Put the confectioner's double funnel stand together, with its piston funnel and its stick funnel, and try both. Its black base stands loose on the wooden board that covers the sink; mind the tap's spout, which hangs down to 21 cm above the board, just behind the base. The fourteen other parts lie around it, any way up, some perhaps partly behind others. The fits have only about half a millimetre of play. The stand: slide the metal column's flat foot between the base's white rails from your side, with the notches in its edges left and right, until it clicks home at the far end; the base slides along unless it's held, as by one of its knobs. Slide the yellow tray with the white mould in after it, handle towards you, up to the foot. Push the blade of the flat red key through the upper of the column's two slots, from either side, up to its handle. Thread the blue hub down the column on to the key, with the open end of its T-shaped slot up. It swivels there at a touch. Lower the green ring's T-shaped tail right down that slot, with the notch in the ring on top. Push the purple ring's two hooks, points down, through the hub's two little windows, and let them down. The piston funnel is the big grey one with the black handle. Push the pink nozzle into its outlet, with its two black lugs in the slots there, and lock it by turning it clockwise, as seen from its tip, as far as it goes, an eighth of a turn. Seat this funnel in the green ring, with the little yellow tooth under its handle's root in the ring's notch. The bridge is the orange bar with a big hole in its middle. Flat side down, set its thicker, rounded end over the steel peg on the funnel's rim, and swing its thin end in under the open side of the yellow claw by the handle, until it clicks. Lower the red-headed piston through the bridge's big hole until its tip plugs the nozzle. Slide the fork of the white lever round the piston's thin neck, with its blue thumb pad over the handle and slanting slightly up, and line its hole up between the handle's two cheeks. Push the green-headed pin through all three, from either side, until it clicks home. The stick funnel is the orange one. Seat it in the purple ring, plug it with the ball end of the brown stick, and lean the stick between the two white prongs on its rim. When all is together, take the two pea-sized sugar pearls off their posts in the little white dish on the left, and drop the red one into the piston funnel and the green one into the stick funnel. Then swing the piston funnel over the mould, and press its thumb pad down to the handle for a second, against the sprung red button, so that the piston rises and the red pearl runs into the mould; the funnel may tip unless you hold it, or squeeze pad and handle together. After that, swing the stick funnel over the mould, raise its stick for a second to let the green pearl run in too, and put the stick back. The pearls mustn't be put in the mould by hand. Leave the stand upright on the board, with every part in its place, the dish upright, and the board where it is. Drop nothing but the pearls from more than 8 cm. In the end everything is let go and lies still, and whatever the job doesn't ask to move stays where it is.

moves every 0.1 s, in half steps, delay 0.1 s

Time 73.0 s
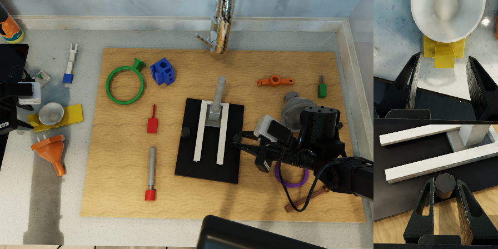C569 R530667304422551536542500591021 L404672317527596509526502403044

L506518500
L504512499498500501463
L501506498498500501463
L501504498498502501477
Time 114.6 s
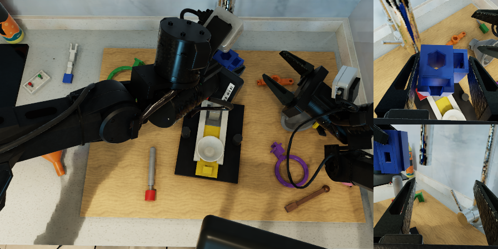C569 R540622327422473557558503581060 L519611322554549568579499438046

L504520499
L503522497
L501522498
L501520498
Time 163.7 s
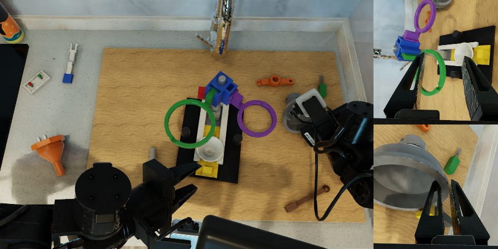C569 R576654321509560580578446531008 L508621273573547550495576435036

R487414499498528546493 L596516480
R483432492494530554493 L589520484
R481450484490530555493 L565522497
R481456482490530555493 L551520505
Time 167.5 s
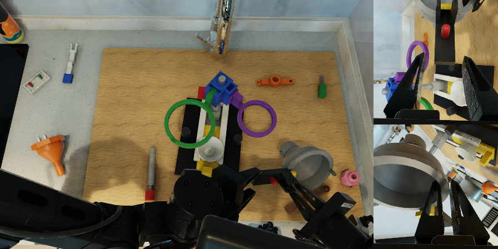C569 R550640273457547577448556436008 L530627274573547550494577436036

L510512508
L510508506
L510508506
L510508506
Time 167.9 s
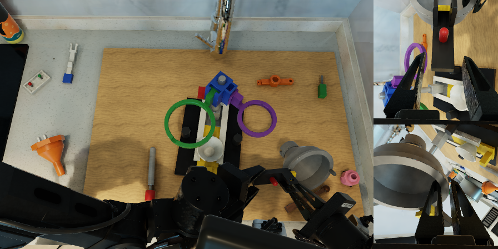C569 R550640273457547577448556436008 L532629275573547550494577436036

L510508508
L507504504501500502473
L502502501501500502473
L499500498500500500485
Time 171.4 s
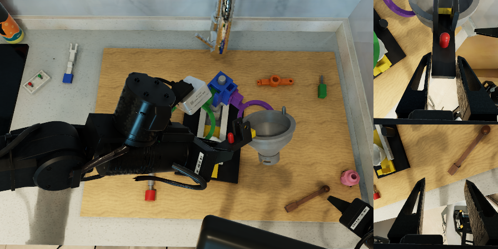C569 R570640266481587546588536469042 L515614283582555516555429456022

R535512528490450463505 L469470517446472475490
R535512528491448465500 L469472517446472475490
R536512527489448468506 L469474517444470478490
R538514527487446468500 L469474517444472478490
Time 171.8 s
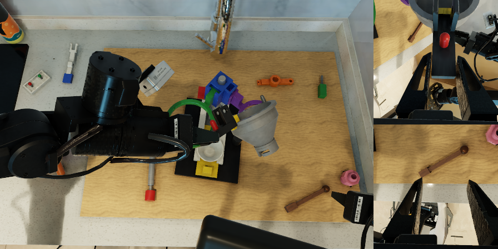C569 R577643270487594533599511506048 L509609286588546512546411502022

R541514528486446471506 L469472517446472475490
R541516530484446473500 L469472517446470475490
R541518530483444476506 L471474514449474479490
R541520530482442480500 L472476512454478482490
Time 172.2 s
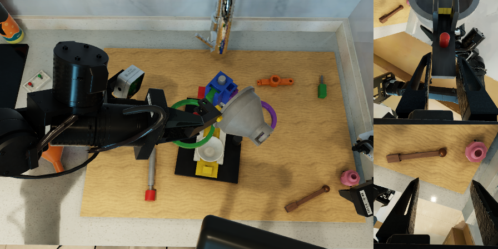C569 R583646274494598520590497543054 L505605288592538512529414542022

R542524532481442482505 L478482510467482484490
R544528533481442484500 L484486509476486488490
R540542533483448490500 L490492503488492495490
R536552532483454492500 L496496501
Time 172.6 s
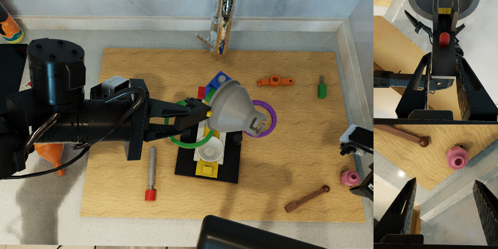C569 R591652279499600505563497578059 L502602290593533515518423561022

R525556522488472495500
R514552515493488498500
R508528506
R505508505
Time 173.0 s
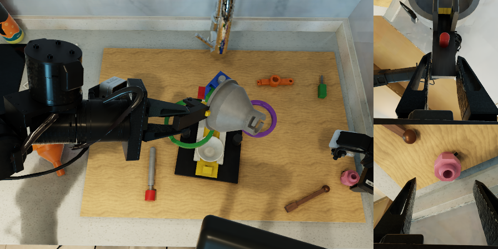C569 R594662282500600498552502586059 L501602290593533515517423561022

R503498503
R503498503
R503498503
R503498503
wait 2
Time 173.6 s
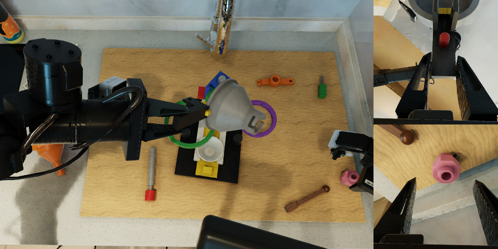C569 R594662282500600498552502586059 L501602290593533516517422561022

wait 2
R501500504500496500500
R502498506500490500500
R501500504500494500500
hold
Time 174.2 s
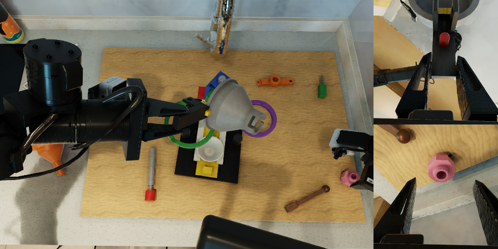C569 R595661283500600500548500588059 L501602290593533516517422561022

hold
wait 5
R499516496
R498528494502500501500
R498526494
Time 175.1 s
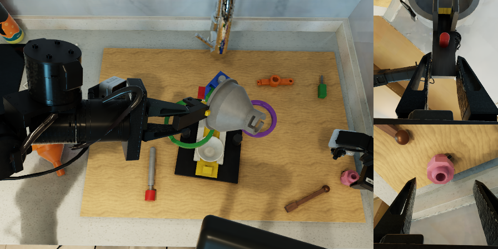C569 R595664283500600500548500588059 L501602290593533516517422561022

R498520494
R498514499
R498516499
R499516498
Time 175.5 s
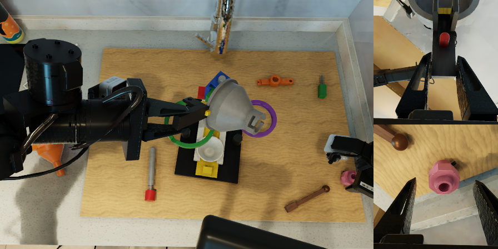C569 R594668283500600500548500587059 L501602290593533516517422561022

R500510500
R499510498
R498514501
R498516499
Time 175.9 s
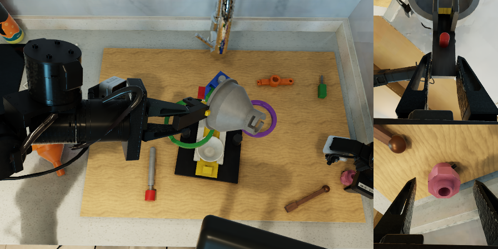C569 R595670283500600501549499587059 L501602290593533516517422561022

R498510499498498501460
R498504499499498502460
R498502501501500502474
R500500500500500500487
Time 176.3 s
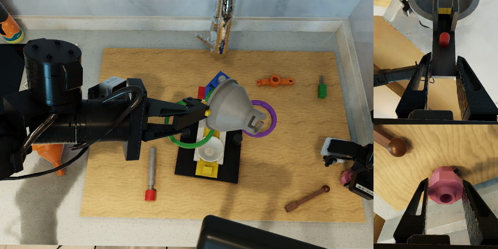C569 R594671282500600500548500588033 L501602290593533516517422561022

R500500500500500500487
R499500502500500500487
hold
hold
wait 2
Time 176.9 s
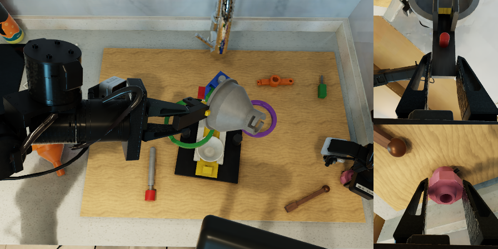C569 R594671282500600499548501588033 L501602290593533516517422561022

R498478501
R496454501502500499490
R482424503515488502490
R468404505528476503490
R450396499540464504490
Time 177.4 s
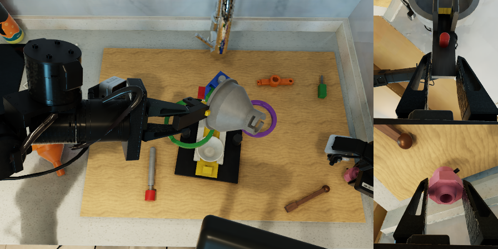C569 R591657283499599511538490592033 L501602290593533516517422561022

R438402494549454505490
R431410490552452507490
R432416487549454505490
R430422488549452505490
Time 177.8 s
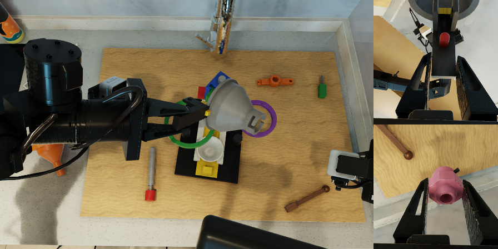C569 R579641283488591540510461592033 L501602290593533516517422561022

R431426490549452505490
R431428492552454507490
R429430492552452507490
R428432493549452505490
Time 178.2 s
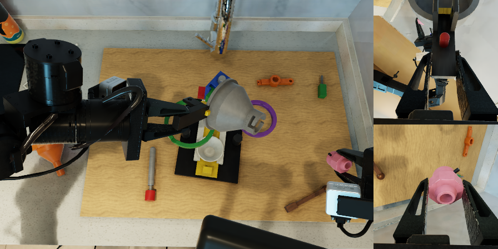C569 R565626283466571562483431570033 L501602290593533516517422561022

R428432495549454505490
R425436498550454507490
R421440499549452505490
R422448505545456504490
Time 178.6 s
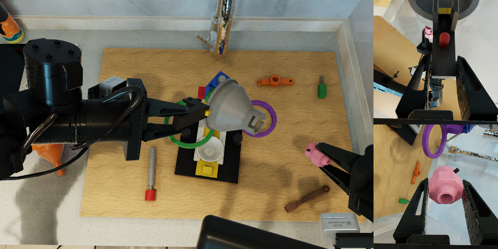C569 R550613283442546567467411533033 L501602290593533516517422561022

R424450510541462505490
R438472515528474505490
R449484520518484504490
R471494516509492502490
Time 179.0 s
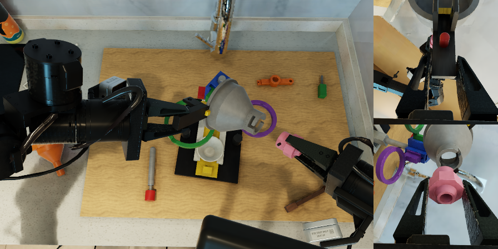C569 R537608286428531561465406507033 L501602290593533516517422561022

R484498511502498501490
R490498509
R490496509
R493498506
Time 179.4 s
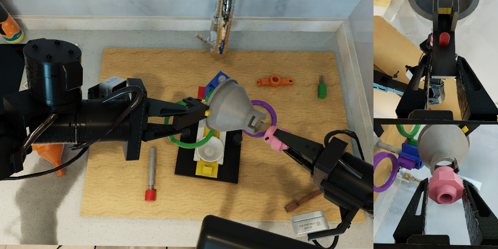C569 R535608287427531561465406506033 L501602290593533516517422561022

R497498503
R500494500
R500494500
R500494500
R500496500
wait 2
R505504503496500501490
R507508504494500502490
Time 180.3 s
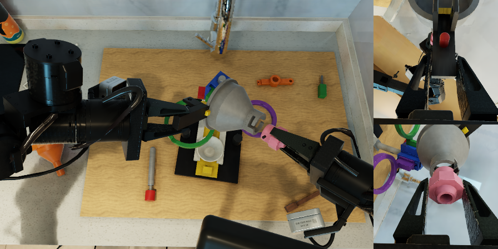C569 R534608288427531561466406506033 L501602290593533516517422561022

R507510504494498500490
R500502506498500501490
R494492510502502501490
R495494505
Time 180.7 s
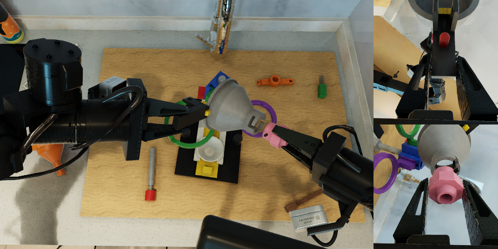C569 R535607289427531561467406507033 L501602290593533516517422561022

R497498503
hold
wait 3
R497508497498498499490
R496512493498496499490
